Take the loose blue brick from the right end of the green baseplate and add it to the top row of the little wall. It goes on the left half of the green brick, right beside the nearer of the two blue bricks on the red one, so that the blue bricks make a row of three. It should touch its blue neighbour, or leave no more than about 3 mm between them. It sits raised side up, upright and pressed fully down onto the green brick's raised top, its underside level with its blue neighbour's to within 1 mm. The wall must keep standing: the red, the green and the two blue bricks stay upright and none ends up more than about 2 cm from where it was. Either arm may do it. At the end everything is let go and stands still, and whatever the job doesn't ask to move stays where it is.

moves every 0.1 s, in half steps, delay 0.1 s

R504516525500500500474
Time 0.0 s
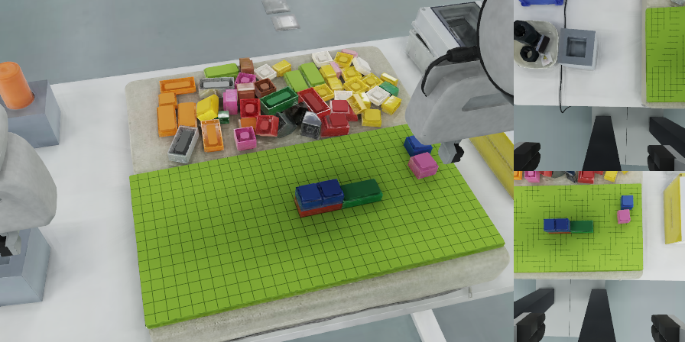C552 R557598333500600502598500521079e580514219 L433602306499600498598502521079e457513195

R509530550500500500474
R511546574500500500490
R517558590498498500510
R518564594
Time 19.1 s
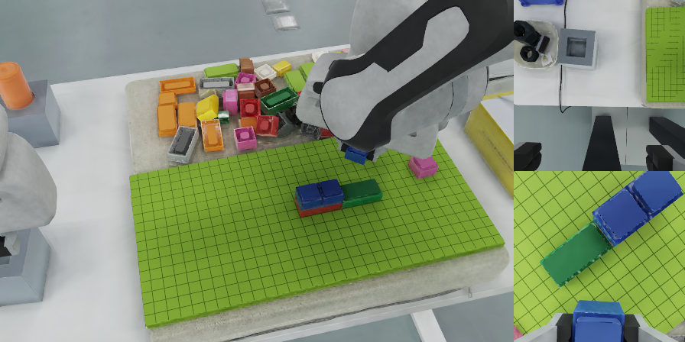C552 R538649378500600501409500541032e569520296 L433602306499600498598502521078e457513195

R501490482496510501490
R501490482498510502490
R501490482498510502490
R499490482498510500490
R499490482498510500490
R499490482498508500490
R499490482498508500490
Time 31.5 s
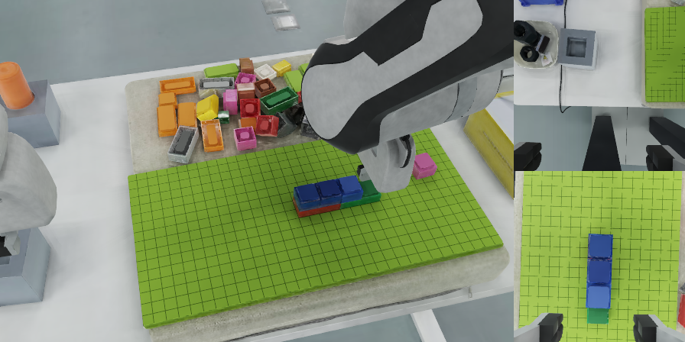C552 R532634363500600500474500597052e565511276 L433602306499600498598502521078e457513195

hold
hold
hold
hold
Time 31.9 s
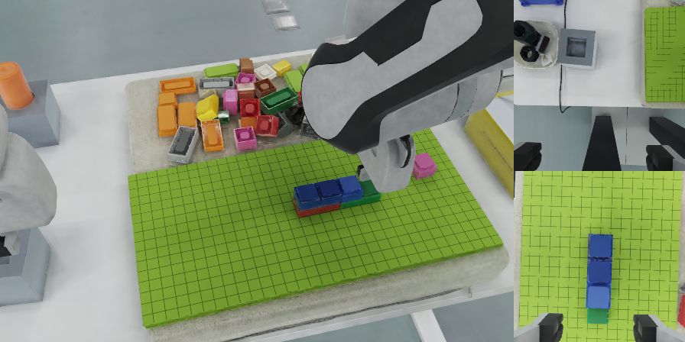C552 R532634363500600500474500597052e565511276 L433602306499600498598502521078e457513195

done
